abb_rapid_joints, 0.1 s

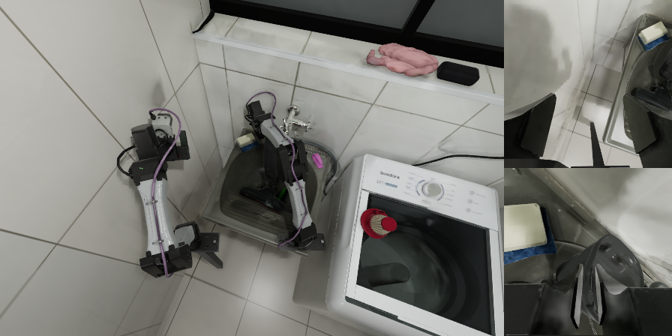R joints 21 132 115 -42 17 -9, 522 -85 88, 56 -9 -82, 33 -88 33, 16. L joints 16 58 75 -50 14 9, 278 270 319, 85 -2 -53, -1 -100 1, 87. Camera -192 -15 985, 50 0 -87, 0 -100 0
T_ROB_R: MoveAbsJ [21.1,132.2,114.5,-41.6,16.9,-9.1], vmax, fine, tool0;
T_ROB_R: g_MoveTo 15.9;
T_ROB_L: MoveAbsJ [15.6,57.9,74.7,-50.1,14.1,8.6], vmax, fine, tool0;
T_ROB_L: g_MoveTo 87.0;

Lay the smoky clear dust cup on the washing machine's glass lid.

T_ROB_R: MoveAbsJ [22.0,131.9,115.0,-42.9,18.3,-8.8], vmax, fine, tool0;
T_ROB_R: g_MoveTo 0.6;
